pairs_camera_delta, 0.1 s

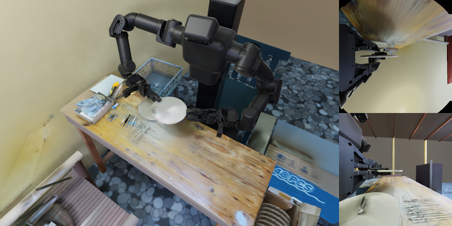R -63 -68 1253, 69 56 -46, -1 65 76, 7. L 101 7 1184, -99 -10 7, 1 -66 -75, 40. Camera 1343, 0 -66 -75

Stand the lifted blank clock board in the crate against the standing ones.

R: position x=-18 y=-19 z=+17 rotation rx=+0.5 ry=-5.2 rz=-2.2 grip=-7 | L: position x=+24 y=+3 z=-1 rotation rx=+0.0 ry=+0.2 rz=-0.2 grip=+1
